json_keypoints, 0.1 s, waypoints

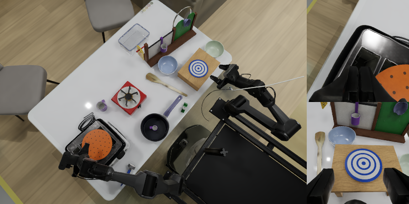R 207 -302 244, 84 -7 -54, -3 -100 8, 60. L 482 501 201, 53 21 -82, 36 -93 0, 0. Camera 216 227 1154, 16 -19 -97, -77 -64 0
{"right": {"points": [106.8, -293.1, 308.8, 208.7, -261.8, 240.6, 206.1, -341.9, 247.4]}, "left": {"points": [418.4, 475.3, 299.2, 485.8, 491.2, 200.7, 478.6, 509.9, 200.8]}}

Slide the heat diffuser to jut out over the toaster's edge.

{"right": {"points": [106.9, -293.6, 309.0, 208.8, -261.4, 241.1, 206.6, -342.0, 247.8]}, "left": {"points": [419.5, 470.1, 285.1, 486.7, 485.9, 186.5, 479.6, 504.6, 186.6]}}
